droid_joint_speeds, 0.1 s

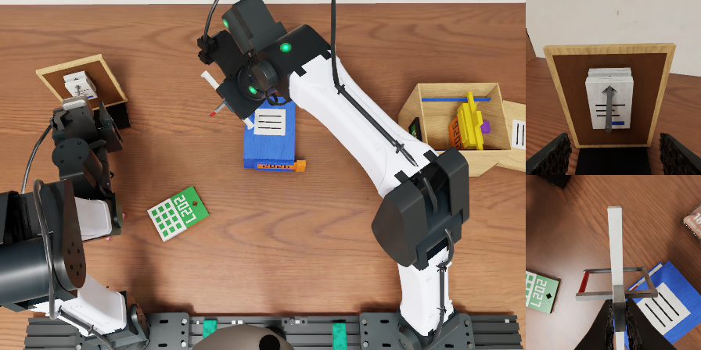R joints 36 119 113 -57 -12 -10, 397 75 195, 24 41 -88, 76 -64 -9, 8. L joints 12 99 22 68 -3 0, 397 355 140, 94 28 -19, 28 -96 -2, 58. Camera 3 20 883, 34 0 -94, 0 -100 0

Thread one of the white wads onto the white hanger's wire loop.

[0.00, 0.00, 0.00, 0.00, 0.00, 0.00, 1.00, -0.02, 0.16, 0.13, -0.05, -0.01, 0.01, 0.38]
